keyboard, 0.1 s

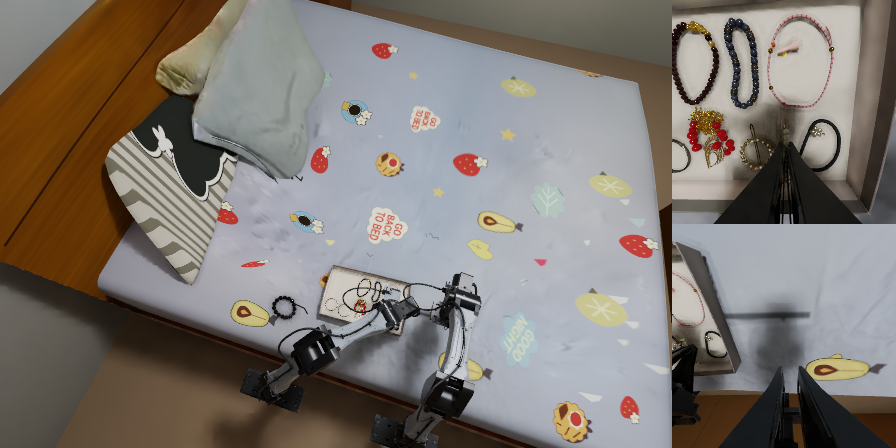R 348 1236 235, -2 100 -1, 95 1 -32, 16. L 168 1318 268, 4 96 26, 96 3 -27, 6. Camera 1375, 0 90 43, 100 0 0

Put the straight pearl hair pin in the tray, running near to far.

R> x1 L> f1 x5
